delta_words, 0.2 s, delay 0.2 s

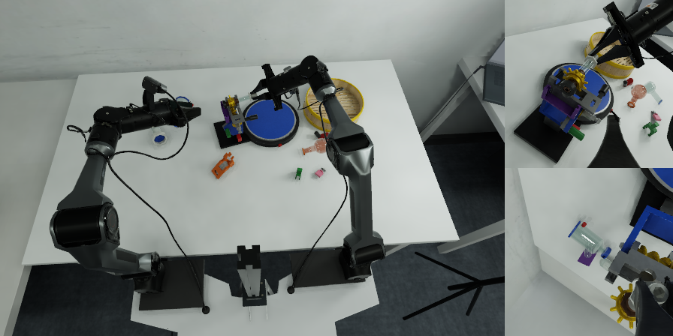R 0 739 657, -74 65 17, 29 53 -80, 14. L -174 634 515, 76 40 51, 64 -35 -69, 39. Camera 924, -1 89 46, 100 1 0

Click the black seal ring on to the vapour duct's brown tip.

R right 4 down 13 away 3 tipaway 0 close 14 L right 0 tipaway 0 open 1
